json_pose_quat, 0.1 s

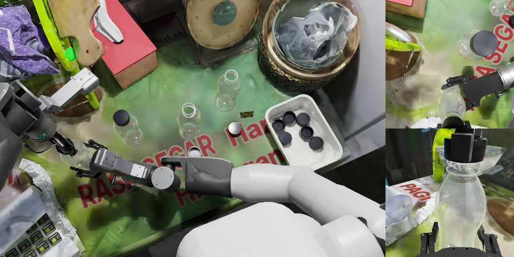R 435 256 87, 63 75 -21, 77 -64 0, 63. L 438 254 218, 0 0 -100, -90 -44 0, 39. Camera 113 58 1104, 26 -11 -96, -39 -92 0
{"right": {"position": [0.435, 0.256, 0.087], "rotation": [0.266, -0.705, -0.331, -0.568], "gripper": 0.063}, "left": {"position": [0.438, 0.254, 0.218], "rotation": [0.001, 0.847, -0.531, 0.000], "gripper": 0.039}}

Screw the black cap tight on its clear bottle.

{"right": {"position": [0.436, 0.255, 0.087], "rotation": [0.266, -0.705, -0.330, -0.569], "gripper": 0.022}, "left": {"position": [0.438, 0.253, 0.215], "rotation": [0.001, 0.848, -0.531, 0.000], "gripper": 0.036}}
